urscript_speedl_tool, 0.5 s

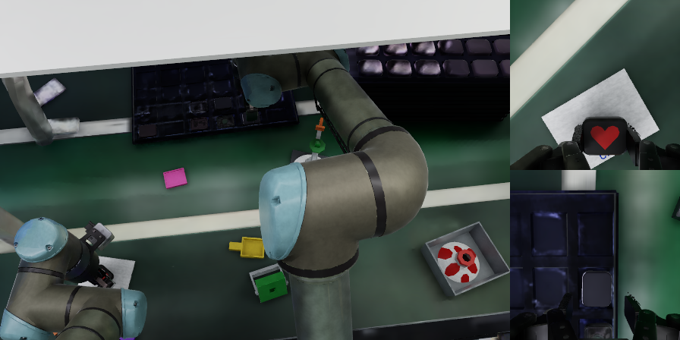R -15 959 643, 0 100 0, 12 0 -99, 58. L -360 989 200, 1 100 1, 79 0 -61, 48. Camera 1024, 0 90 43, 100 0 0

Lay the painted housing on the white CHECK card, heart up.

speedl(in_tool([0.000, 0.000, 0.000, 0.00, 0.00, 0.00]), a=5) # right
rq_move(86) # right
speedl(in_tool([-0.001, 0.000, 0.014, 0.00, 0.00, 0.00]), a=5) # left
rq_move(145) # left
